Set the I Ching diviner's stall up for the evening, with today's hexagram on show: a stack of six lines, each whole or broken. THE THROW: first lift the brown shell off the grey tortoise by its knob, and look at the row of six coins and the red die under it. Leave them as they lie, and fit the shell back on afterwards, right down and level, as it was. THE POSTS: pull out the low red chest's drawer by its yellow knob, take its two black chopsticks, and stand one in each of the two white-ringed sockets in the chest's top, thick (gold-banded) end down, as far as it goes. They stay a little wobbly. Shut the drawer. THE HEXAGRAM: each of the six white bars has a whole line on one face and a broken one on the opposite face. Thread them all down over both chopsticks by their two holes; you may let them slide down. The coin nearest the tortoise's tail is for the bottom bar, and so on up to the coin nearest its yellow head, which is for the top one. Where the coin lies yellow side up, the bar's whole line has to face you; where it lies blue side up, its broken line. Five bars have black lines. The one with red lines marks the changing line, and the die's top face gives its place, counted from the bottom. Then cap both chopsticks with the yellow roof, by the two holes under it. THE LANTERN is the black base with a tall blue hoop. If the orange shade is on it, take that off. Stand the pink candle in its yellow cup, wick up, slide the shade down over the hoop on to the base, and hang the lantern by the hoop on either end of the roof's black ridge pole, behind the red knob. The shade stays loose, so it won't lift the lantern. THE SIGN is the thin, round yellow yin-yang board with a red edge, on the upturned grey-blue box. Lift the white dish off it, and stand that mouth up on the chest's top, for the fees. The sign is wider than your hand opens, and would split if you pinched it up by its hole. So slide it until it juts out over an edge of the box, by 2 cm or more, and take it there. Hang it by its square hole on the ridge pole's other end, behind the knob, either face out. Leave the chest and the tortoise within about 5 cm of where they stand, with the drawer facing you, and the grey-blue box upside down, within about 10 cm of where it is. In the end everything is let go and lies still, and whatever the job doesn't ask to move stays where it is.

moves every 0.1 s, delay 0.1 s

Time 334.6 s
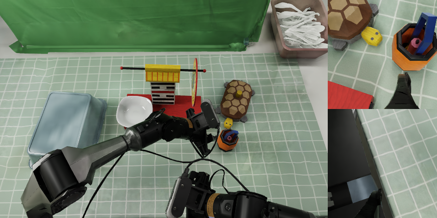C563 R503665269446583518531500595092 L536682322568571520528500404036

L512500494499504499500
L512500494500504500500
L509499494
L506499495
L503498495
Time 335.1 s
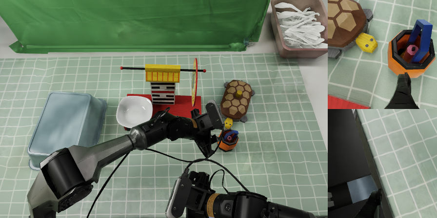C563 R503665269446583518531500595092 L538683321568571518525500403036

L503498496
L503498496
L503498496
L502498496
L501499497
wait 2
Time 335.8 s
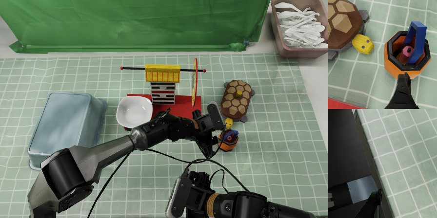C563 R503665269446582518531500595092 L539682320568571517524500403036

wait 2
L507505502
L513510503
L515513503
L513513503500499499500
L511511504
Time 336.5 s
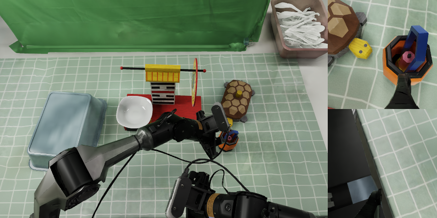C563 R503665269446582518531500595092 L543686320568572516522500403036

L510507505
L510505505
L508503504
L508503504
L508503504
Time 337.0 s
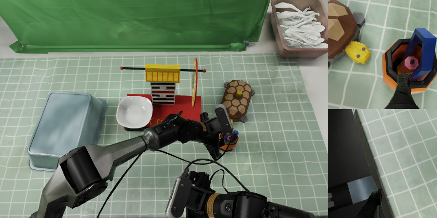C563 R503665269446582518531500595092 L546689321568571516522501403036

L508504504
L506503504
L504502504
L503500503
L502499503
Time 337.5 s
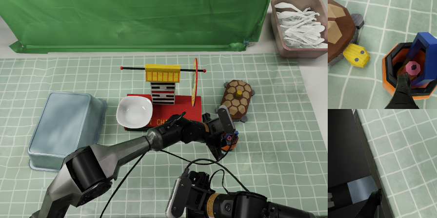C563 R503665269446582518531500595092 L547691321568571516523500403036

L502498503
L502499503500498499464
L501499503500498499464
L501500502500499500479
L500500501500500500492
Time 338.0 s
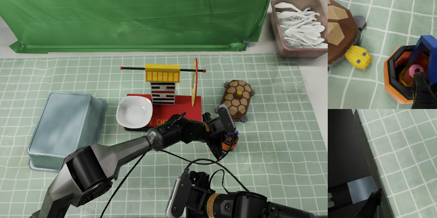C563 R503665269446582518531500595092 L548691322569571517524500403009

L500500500500500500492
L499500500500500500492
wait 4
L501484501501500499492
L501468502
L503450505502497497492
L505436508503495494492
L499428510503491493492
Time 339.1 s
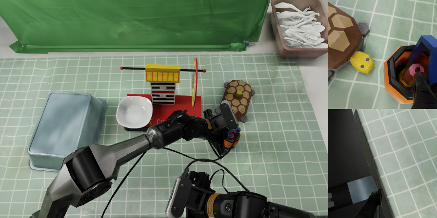C563 R503665269446582518531500595092 L549681324569569520527501404009

L493426510502488493492
L475435505500484496492
L461442501498482499492
L454459496497483501492
L452473493496485503492
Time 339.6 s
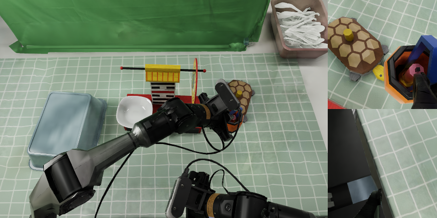C563 R503665269446582518531500595092 L539656326566566536548500412009

L453484491495486504492
L468490493497491504492
L467491493498491503492
L463492492498490503492
L456492490497488503492
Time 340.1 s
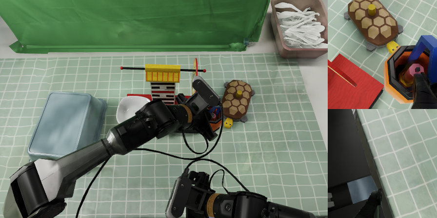C563 R503665269446582518531500595092 L525653324558571540559498419009

L467492493498491502492
L466492493499491502492
L462493493500490502492
L455493491499488503492
L465493494500491502492
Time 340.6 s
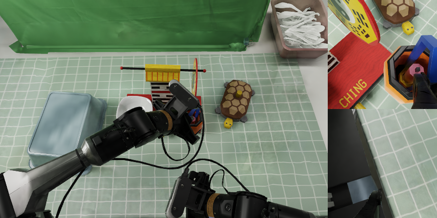C563 R503665269446582518531500595092 L510652321549574546569499428009

L465493494500490502492
L461493494501489501492
L454493493501487501492
L464493495501490501492
L464492496501489500492
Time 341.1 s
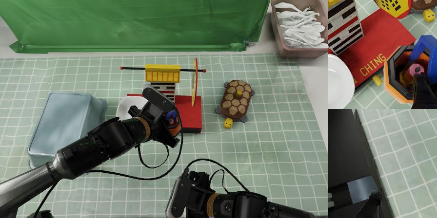C563 R503665269446582518531500595092 L496649318541575552578500438009

L460492496502487500492
L453492495502485499492
L464492497502488500492
L464494499503489499492
L460495500503488498492
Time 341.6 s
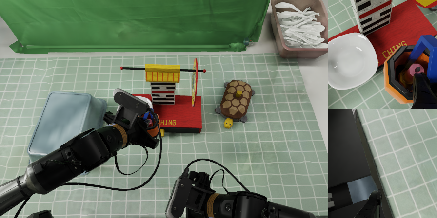C563 R503665269446582518531500595092 L482647317534573559587500450009

L457496500504487498492
L455499505504487498492
L453503510503487498492
L460503511503489498492
L467503519502489499492
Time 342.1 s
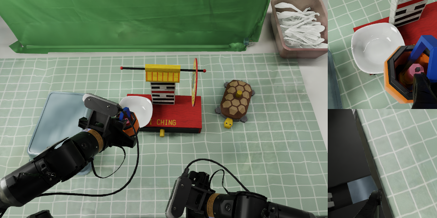C563 R503665269446582518531500595092 L464649319524570567594499466008

L471505527502488499492
L475505528501489500492
L482508533500490501492
L488509538498490502492
L491507543498490502492
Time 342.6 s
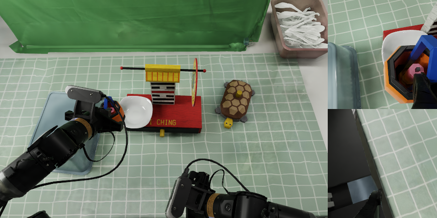C563 R503665269446582518531500595092 L456651330514571569598499480008

L494503546499491501492
L497501545500492501492
L499500535501495501492
L500499530501496500492
L500498528502497500492
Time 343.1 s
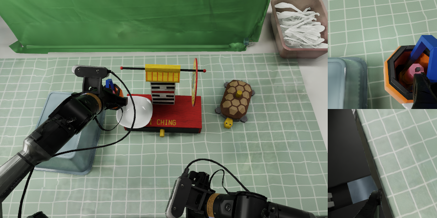C563 R503665269446582518531500595092 L456654345507572569600500490008

L500497522502497500492
L501497520
L500497518
L500496518502498500492
L499497513
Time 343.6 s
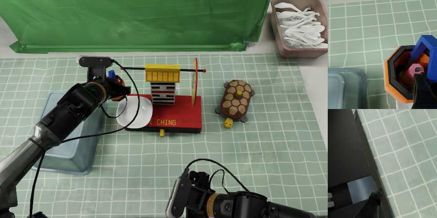C563 R503665269446582518531500595092 L457654352505572569600500493008

L500497511
L499497512
L499496513
L499496513
L500497512502499500492
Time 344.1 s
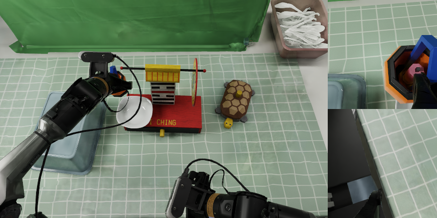C563 R503665269446582518531500595092 L458654356505571570600500494009

L500497509
L499497506
L498496505
L498496505
L498496505
L498496504
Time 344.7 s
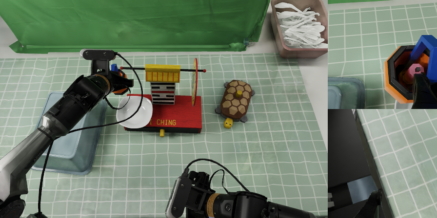C563 R503665269446582518531500595092 L459654358505571570600500493009

L497497503
L498498502
L498499501
L499499501
hold
